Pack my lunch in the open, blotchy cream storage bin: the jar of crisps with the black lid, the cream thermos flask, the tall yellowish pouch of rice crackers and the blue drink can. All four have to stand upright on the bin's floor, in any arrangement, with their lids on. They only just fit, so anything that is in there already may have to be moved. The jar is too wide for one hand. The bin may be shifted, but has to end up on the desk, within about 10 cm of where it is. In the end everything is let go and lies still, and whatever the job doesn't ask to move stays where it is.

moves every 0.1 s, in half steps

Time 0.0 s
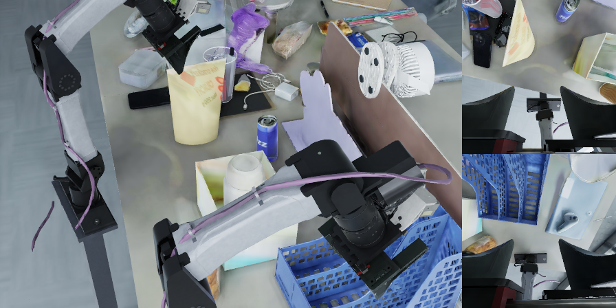C541 R553688396542588522548499412087 L465689551542587525552499415087

R487504521504494498500
R476506543508488496500
R458508576512480491500
R443504597517476487500
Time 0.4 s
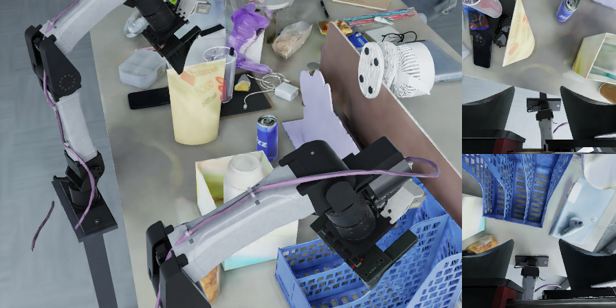C541 R550691404542586528556500417087 L465689551542587525552499415087

R428506622521470485500
R422512634523468487500
R419516642523468489500
R419520640523468489500
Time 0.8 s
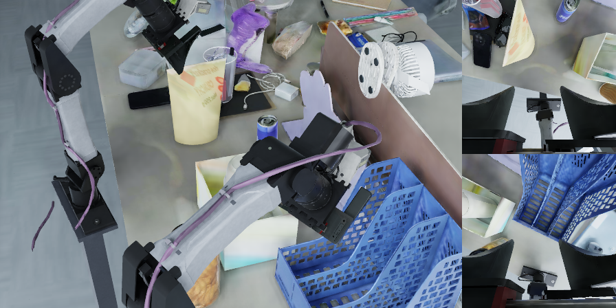C541 R537694430540577550575504434087 L465689551542587525552499415087

R419524640521470489500
R421526638519468489500
R423522638519468489500
R425526640519468487500
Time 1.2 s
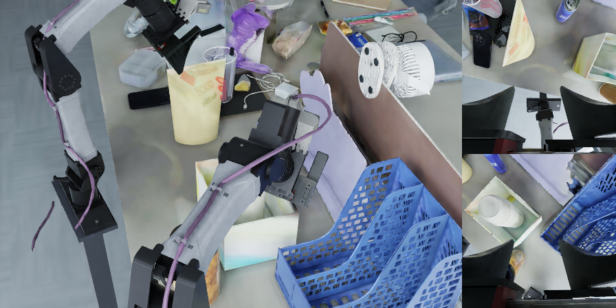C541 R524697456532565569589505454087 L465689551542587525552499415087

R425532638515466487500
R424534636515466487500
R436528621513470487500
R443526605511472487500
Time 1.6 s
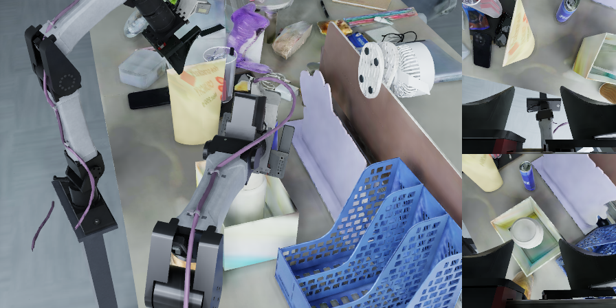C541 R512701480521554582596503473087 L465689551542587525552499415087

R460520574508478490500
R469512556506482492500
R481504531502488494500
R487496519502492496500
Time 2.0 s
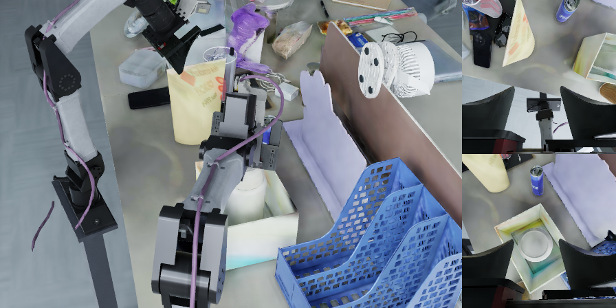C541 R508705487518552583598500479087 L465689551542587525552499415087

R491488512504494498500
R490482510506496498500
R490484510506496498500
R492484510504496498500
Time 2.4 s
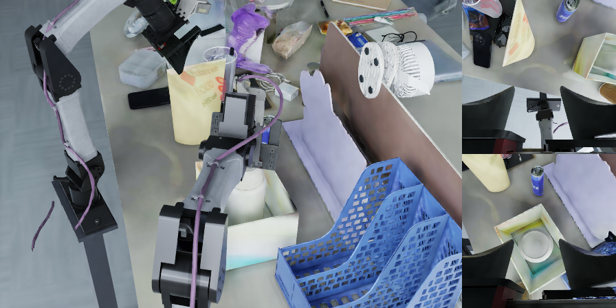C541 R508705488517552584598500480087 L465689551542587525552499415087

R492486508
R492484508
R494484508
R494484508
R494486508
R494484508
R492486508
R494486508
R494486508
R494486508
R494486508
R494486508
R494486508
R494484508
R496486506
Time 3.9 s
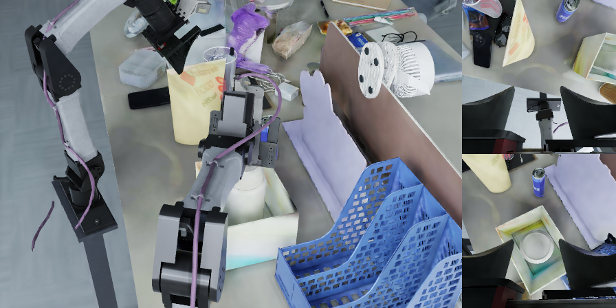C541 R507704489517551584598499481087 L465689551542587525552499415087

R498490502
R500496500
R500496500
R500496500
R500512490
R499526480
R499546478
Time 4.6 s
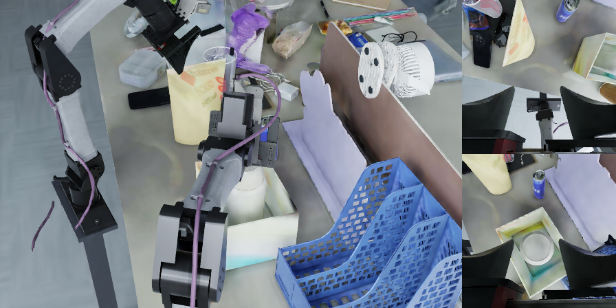C541 R507706489517550585598499481087 L465689551542587525552499415087

R499560474
R499558482
R501560484498500502500
R501540484
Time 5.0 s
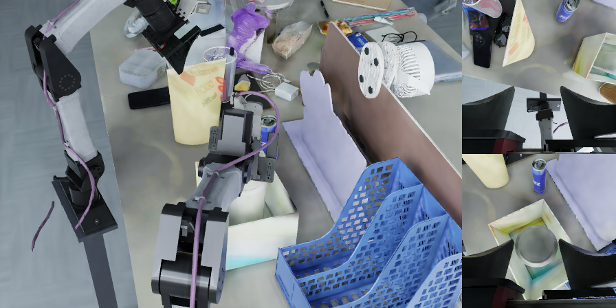C541 R507715488517550585598499481087 L465689551542587525552499415087

R499526484
R499516488498500502460
R501514488498500502460
R501514488498500502460
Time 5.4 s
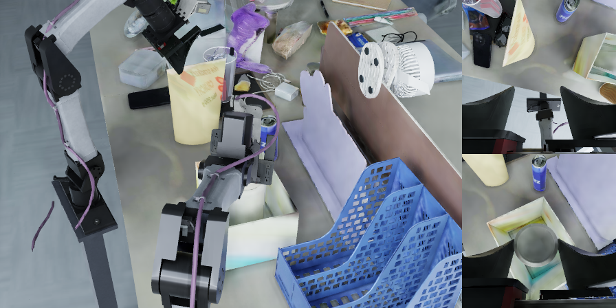C541 R507715488517551585598499482081 L465689551542587525552499415087

R501514488498500502460
R499514488498500502460
R494470502504502500490
R491428516512502499490
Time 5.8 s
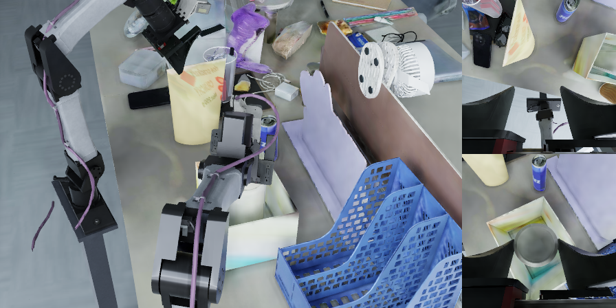C541 R506715487516552584598498482081 L465689551542587525552499415087

R476418533514500499490
R464412552520496499490
R457418560522496499490
R457430560522496501490
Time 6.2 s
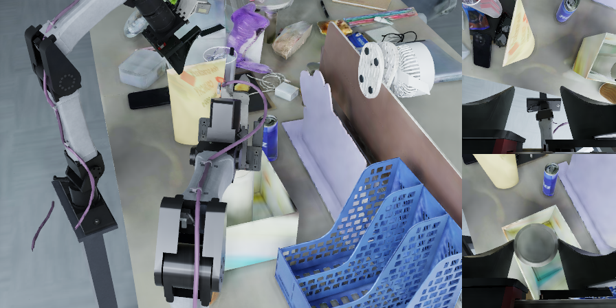C541 R499712494511552585599498488081 L465689551542587525552499415087

R466484542510500502490
R477534523498502502490
R488562507490504502490
R492580494486506503490
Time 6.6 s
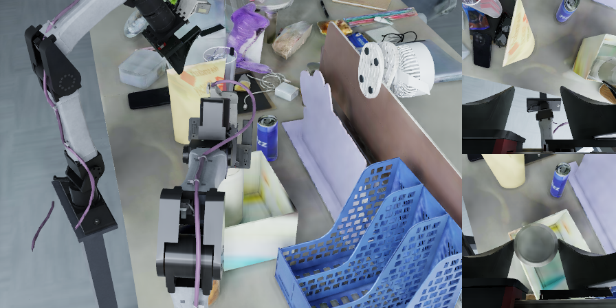C541 R494715498509552585600498490081 L465689551542587525552499415087

R493578488484506503490
R495576484484506503490
R499576482482504503490
R499576480482504505490
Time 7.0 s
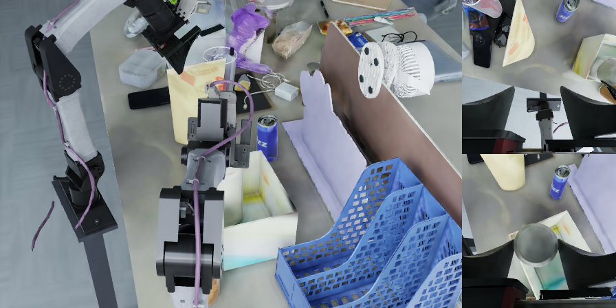C541 R494715499510551585599498489081 L465689551542587525552499415087

R497576480482504505490
R499576480482504505490
R499576480482504503490
R499576480480504503490
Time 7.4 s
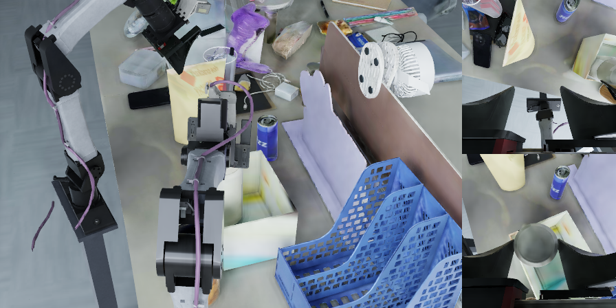C541 R494715499510551586599498489081 L465689551542587525552499415087

R503542486490504502490 L518510491500506496500
R510508492500506502490 L537520480500512492500
R510510492500506502514 L569536471501520488500
R508512490498506502506 L588542462501528484500
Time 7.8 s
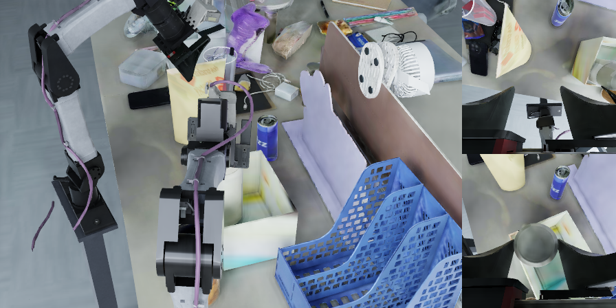C541 R494715499510551586599498489083 L473695551546586523546499411087

R508468492502506502506 L610562463501536484500
R508424492508506502500 L627580468499542484500
R507388472510500502500 L633586476497544484500
R504364452514496499500 L633592484497546486500
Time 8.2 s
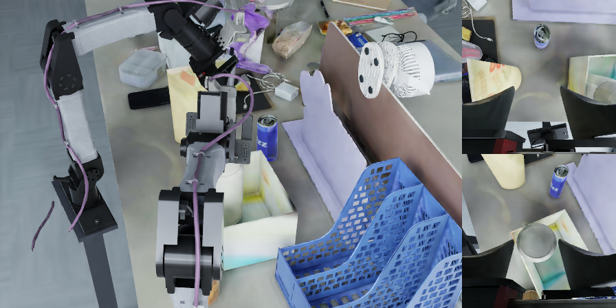C541 R494710496510554584599498489086 L495707549560579516529498404087

R497404398506488500500 L632584494499548486494
R489446362498482500500 L632572502503550482494
R484480337490478500500 L619562508503546482500
R482502333486476501500 L603554513503544484500
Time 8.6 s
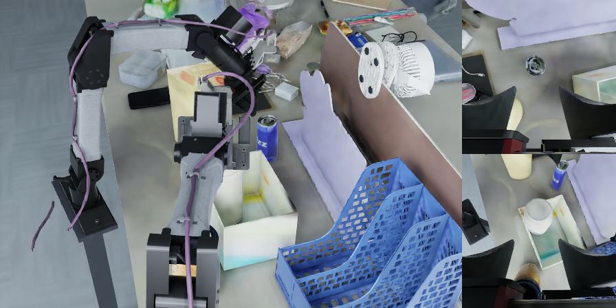C541 R491699474503556583600497498086 L515721552567574505510498401081

R478510339486472501500 L580532508503536486500
R478514339488472501500 L567508511503530484500
R477532349488470501500 L546484506505522484500
R475550357488470501500 L534474502503516486500
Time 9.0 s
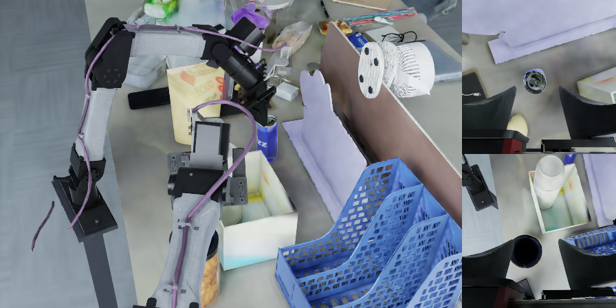C541 R489700447493563578599497511086 L522728553569572497498498400081

R476566381486472501500 L524474503503510488500
R477572399488476501500 L522476503504508490500
R483564429492480500500 L520480503502508492500
R487556447492486500500 L518480503502508492500
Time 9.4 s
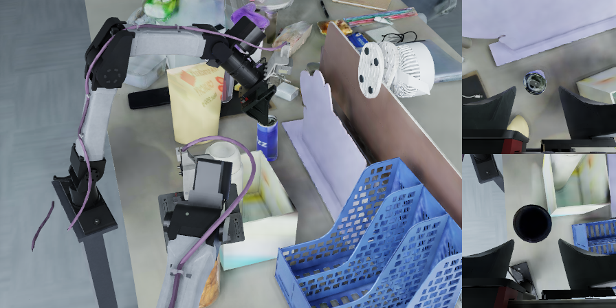C541 R486708431486566573598497522086 L523727553570571496497498400081

R493538470494490502500 L518480503502506492500
R495528482496494502500 L516482503502506492500
R498524490 L516482503502506492500
R498522490 L516482503502506492500
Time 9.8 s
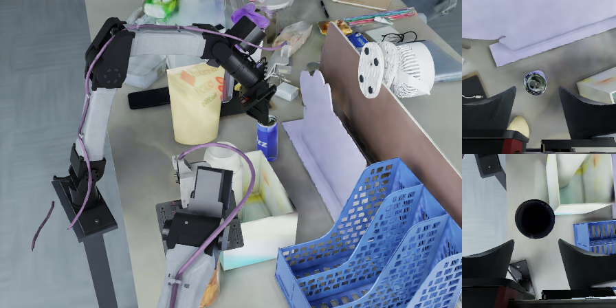C541 R485710429484566573597496525086 L523727553570571496497498400081

R498520490 L516482503502506492500
R500520490 L516482503502506492500
R500520490 L516484503502506494500
R500520490 L510488504
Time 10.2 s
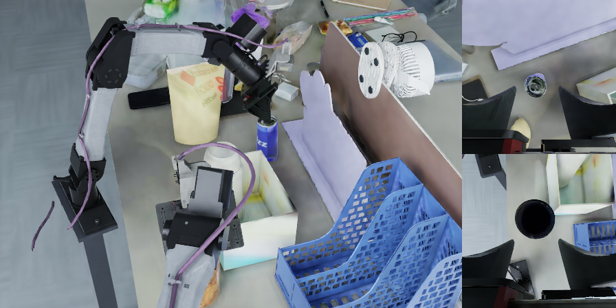C541 R485709429483566573597496525086 L525725553572569495494499400081

R498522490494500504500 L504496502
R498522490494502504500
R498516492
R498514494
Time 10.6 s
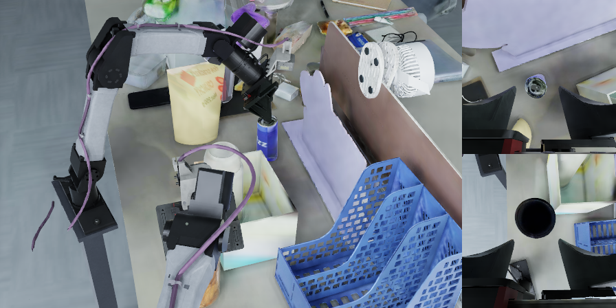C541 R485710429483567573597497525086 L525724553572569495493499400081

R500514494
R500514494
R500514494
R500514494
R498514494
R498510494
R498506496
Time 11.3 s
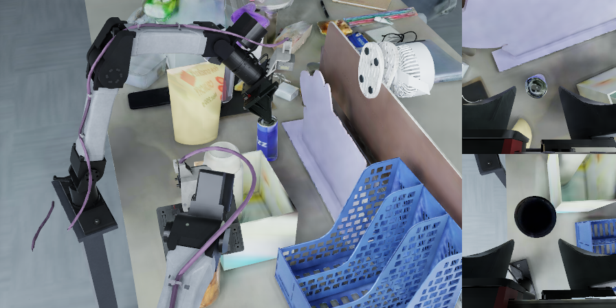C541 R485712428483567572597497525086 L525724553572569495493499400081

R498504496
R498504496
R498504498
R498504498
R498504498
R498504498
R498504498 L494528498498500502500
R498504498 L490556498496500504500
L486582499496500506500
L480604495496500510500
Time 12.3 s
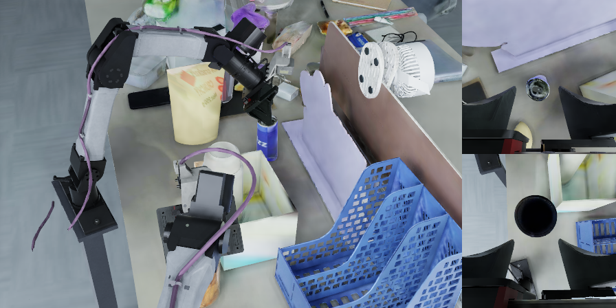C541 R485712428483568572597498525086 L525730554573568495494500400081

L482594495496500508500
L482578495496500508500
L484552495498500506500
L486534493
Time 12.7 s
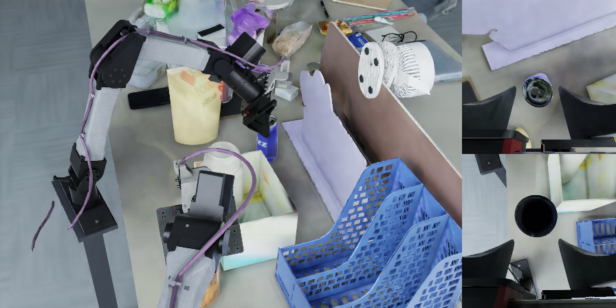C541 R485712428483568572597498525086 L524738554572569495494499400081

L488524493498500504460
L488522493498500504460
L488522493498500504460
L488522493498500504460
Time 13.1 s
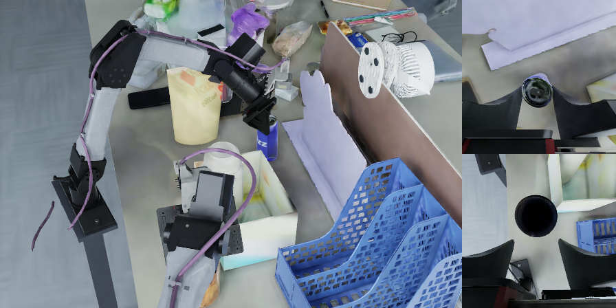C541 R485712428483568572597498525086 L524739554572569495493499400054

L488522493498500504460
L488522493498500504460
L493470488502500498490
L497418482506500492490
L495372472506498490490
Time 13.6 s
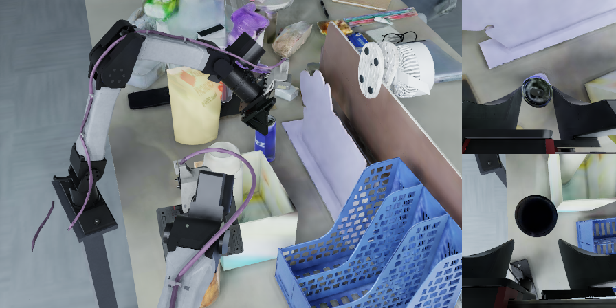C541 R485712428483568572597498525086 L522738553569572493493497400054

L499328472509498486490
L506286460513500475490
L503266442515504471490
L487288406511514473490
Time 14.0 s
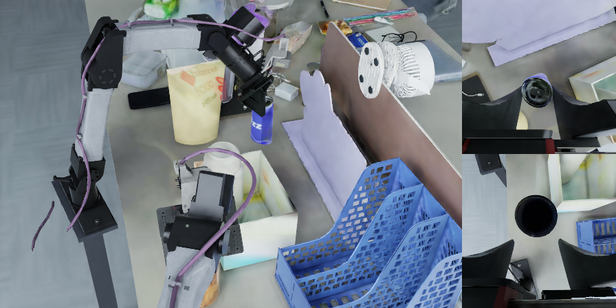C541 R485712428483568572597498525086 L520716547570571493491499400054

L476320383509520478490
L469358363505524482490
L469378353503526484490
L479396347503524484490
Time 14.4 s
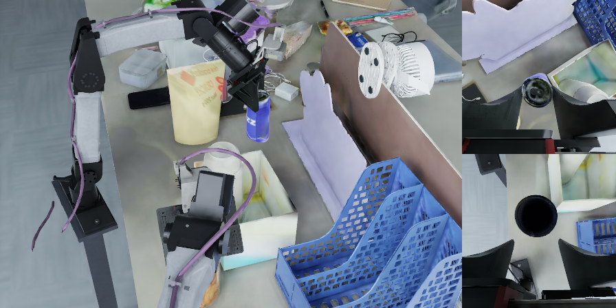C541 R485712428483568572597498525086 L517700525569570482475499403054

L486406342501520484490
L504434342501516486490
L518458343500512490490
L521462347498510492490
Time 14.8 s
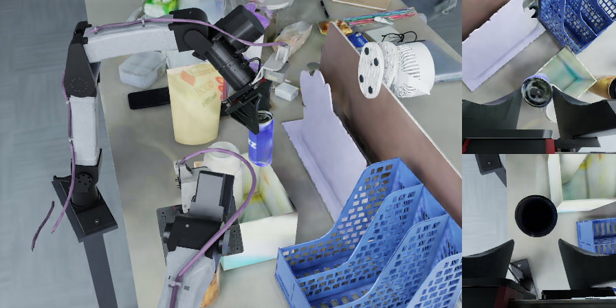C541 R485712428483568572597498525086 L518696497566569471460500408054

L525462349498508490490
L520480373498504494490
L517494395498502496490
L507504444498496494490
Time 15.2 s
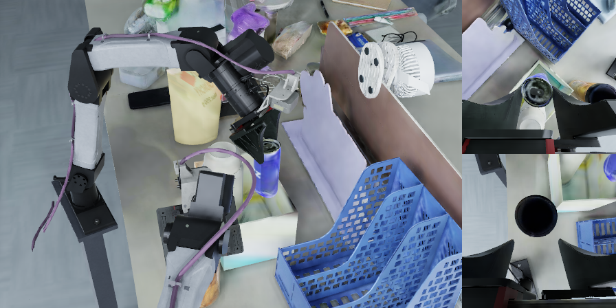C541 R485712428483568572597498525086 L520698476563569465452499412054

L503506476500494492490
L494502494500492494490
L484494499500494498490
L488472497498496492490
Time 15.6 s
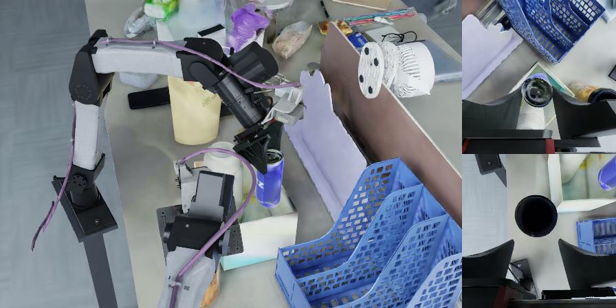C541 R485712428483568572597498525086 L521702475562571466453499412054

L490466494498496490490
L490466494498496490490
L490466494498496490490
L490466494498496490490
L490466494498496490490
L488470495498496492490
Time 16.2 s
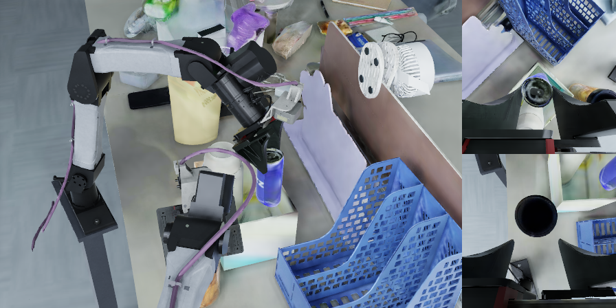C541 R485712428483568572597498525086 L521701474564569467454499411054

L490474496500498494490
L494486498
hold
hold
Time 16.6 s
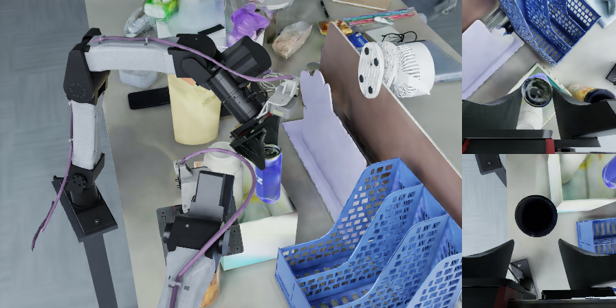C541 R485712428483568572597498525086 L520698474566568467455500411054

hold
L508536502502500506490
L518574505503500512490
L518596505502500510490
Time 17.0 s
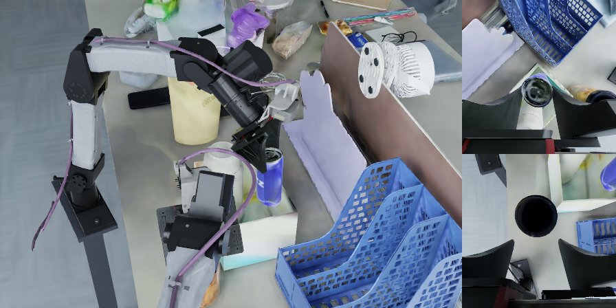C541 R485712428483568572597498525086 L521702474566568467455500411054

L514604503502500508490
L508628500502500510490
L508638498503500512490
L506632498503500512490
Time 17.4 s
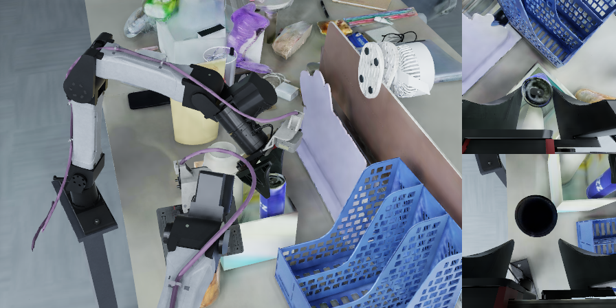C541 R485712428483568572597498525086 L524719473565569467455500411054

L506622494503500512490
L506618494503500512490
L504616492503500514490
L484634503507500524490
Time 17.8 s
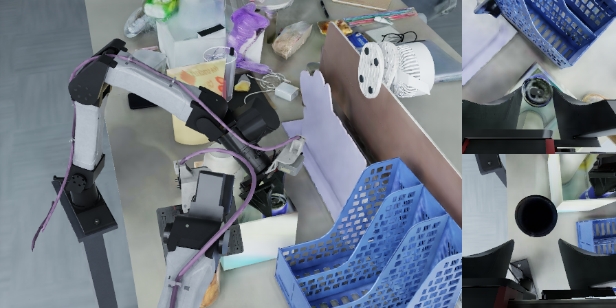C541 R485712428483568572597498525086 L525733472564570467455499411054

L466652510510498532490
L469622512509498528490
L500500500500500500490
L500500500
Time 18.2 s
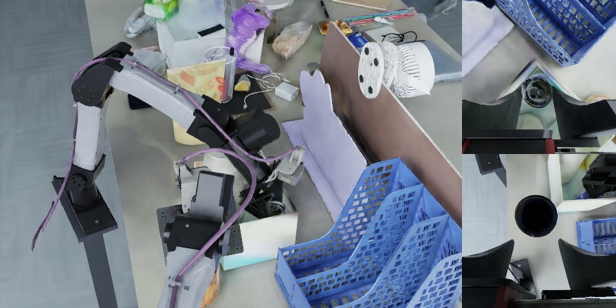C541 R485712428483568572597498525086 L524737472563571467455499411054

hold
hold
hold
L500500500500500500490
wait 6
L504516506502500504490
L506532510504498510490
L506530510502498510490
L508530510502498508490
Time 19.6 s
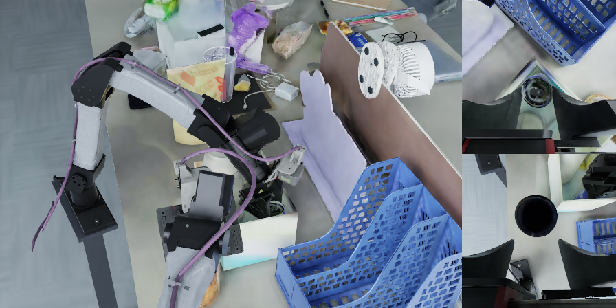C541 R485712428483568572597498525086 L524737472562571468455499411054

L508530508502500508514
L508530506502500508510
L508530506502500506508
L510528506
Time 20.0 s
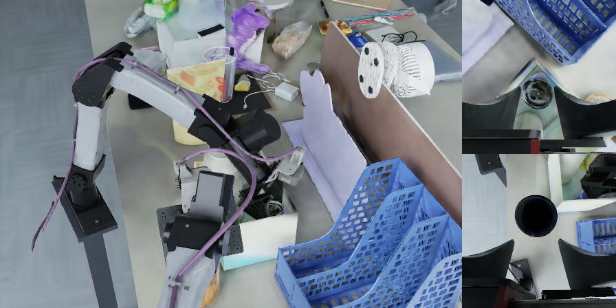C541 R485712428483568572597498525086 L524738472562572468455499411063

L508528506502500506500
L508528506502500506500
L508528504
L508492506502500502500
L508456506500500496500
L508420506
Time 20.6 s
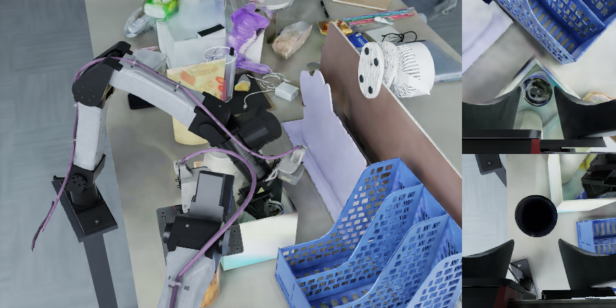C541 R485712428483568572597498525086 L523736472560573468455498411063

L506392506500500492500
L478392493495496486492
L449410480493494480492
L402444467491490474481
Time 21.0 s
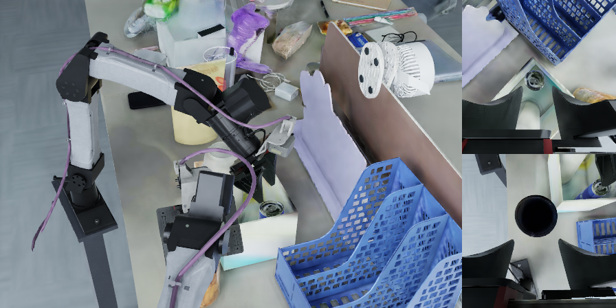C541 R485712428483568572597498525086 L518718471567566467456500410052

L372478454487488473485
L358502457487484473477
L360510463485478473485
L370514468485476471478
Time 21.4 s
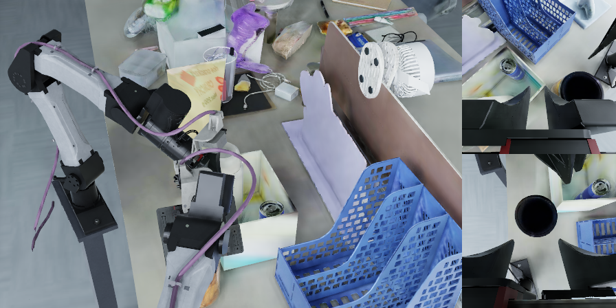C541 R485712428483568572597498525086 L493712459580546460455500410023

L377518472485472471486
L399524485487472475486
L418528496491470478494
L450530508495470484491
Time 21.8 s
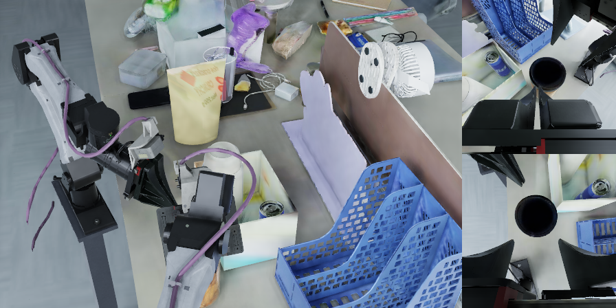C541 R485712428483568572597498525086 L473711451587527459458497409002

L469528514500472490500
L491526520502476496500
L501524518504482498500
L507522516504486500500
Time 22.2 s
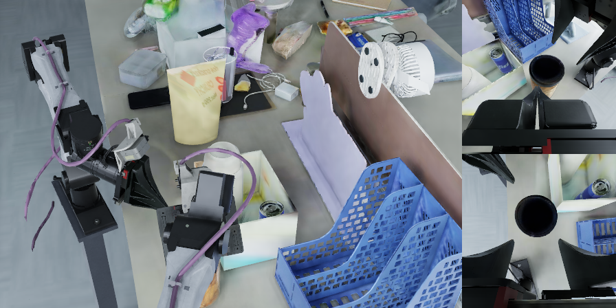C541 R485712428483568572597498525086 L470711452591522466466496406000

L504524510506492502500
L504526506506494502500
L502526504506496502500
L502526504506496504500
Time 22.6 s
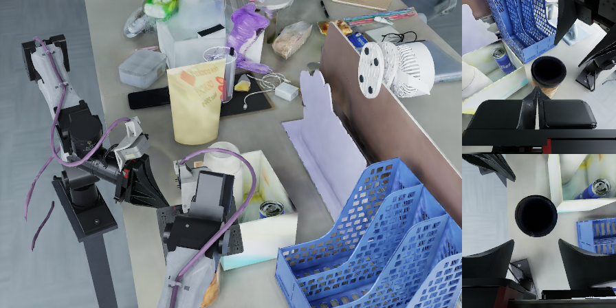C541 R485712428483568572597498525086 L470710452592521467467496406000

L502528504508498504500
L502526504508498504500
L502526504508498504500
L502526502508498504500
L502526502508498504500
L502528504508498504500
L502526502508498504500
L502528504508498504500
L502526502508498504500
L502528504508498504500
L502528504508498504500
L502526504508498504500
L502526504508498504500
L502526504508498504500
L502526504508498504500
L502526502508498504500
L502526502508498504500
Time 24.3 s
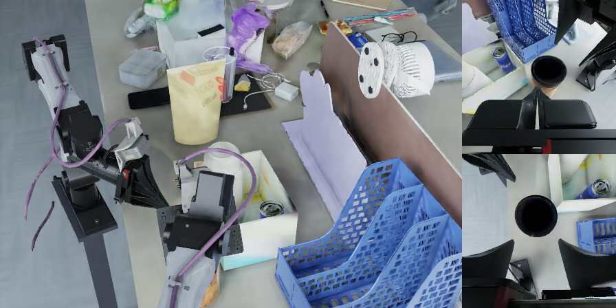C541 R485712428483568572597498525086 L470711452592522468468496405000

L502524502506498502500
L502520502506498502500
L502518502
L502512502
